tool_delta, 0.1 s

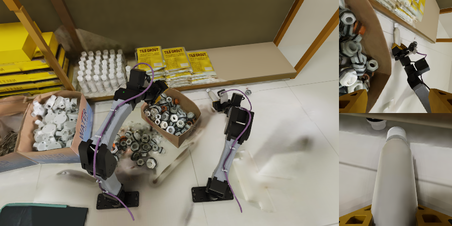R 311 950 728, -34 52 78, 91 0 41, 27. L -36 668 567, 62 58 53, 56 -80 22, 57. Camera 968, 0 83 56, 100 0 0

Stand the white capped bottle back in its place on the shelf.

R505505505499497500473 L500500500500500500501
